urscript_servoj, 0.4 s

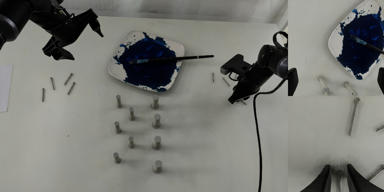R joints -13 122 -81 4 52 -48, 407 -327 13, 5 4 -100, 65 -76 0, 20. L joints -8 114 -102 -22 66 -36, 456 165 201, 28 -33 -90, 45 -79 42, 99. Camera 4 0 716, 49 -1 -87, 2 -100 2
servoj([-0.2288, 2.1226, -1.4148, 0.0670, 0.9073, -0.8433]) # right
rq_move(205) # right
servoj([-0.1483, 1.9882, -1.7846, -0.3757, 1.1439, -0.6211]) # left
rq_move(2) # left

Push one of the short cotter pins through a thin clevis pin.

servoj([-0.2317, 2.1313, -1.4124, 0.0692, 0.9017, -0.8484]) # right
rq_move(226) # right
rq_move(0) # left
